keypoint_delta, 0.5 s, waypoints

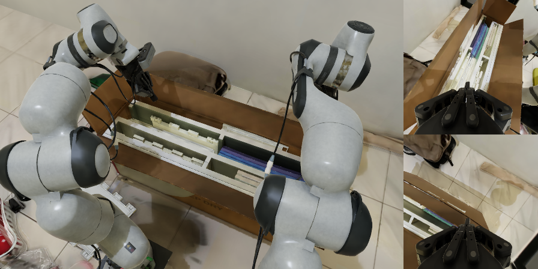R 383 781 648, -5 100 5, 100 4 9, 0. L -174 774 705, 47 86 -21, -6 -21 -98, 1. Camera 1282, 0 82 57, 100 0 0

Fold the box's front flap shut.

R510535510510501491510499489 L449493447485516530479512522
